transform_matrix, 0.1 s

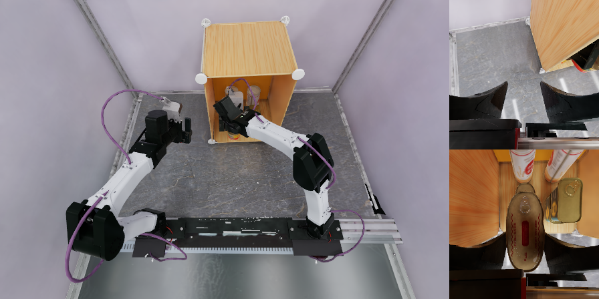R 420 4 135, 74 1 -68, 1 -100 0, 71. L 361 221 185, 84 -20 -50, -23 -97 0, 75. Camera -108 16 857, 49 3 -87, 1 -100 -3
right matrix: 0.676 0.012 0.737 0.420 0.010 -1.000 0.007 0.004 0.737 0.002 -0.676 0.135; gripper: 0.071
left matrix: 0.489 -0.229 0.842 0.361 -0.112 -0.973 -0.199 0.221 0.865 0.003 -0.501 0.185; gripper: 0.075

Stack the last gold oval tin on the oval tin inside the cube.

right matrix: 0.679 0.005 0.734 0.421 0.009 -1.000 -0.001 0.003 0.734 0.007 -0.679 0.132; gripper: 0.031
left matrix: 0.488 -0.229 0.842 0.361 -0.112 -0.973 -0.200 0.221 0.865 0.003 -0.501 0.186; gripper: 0.076
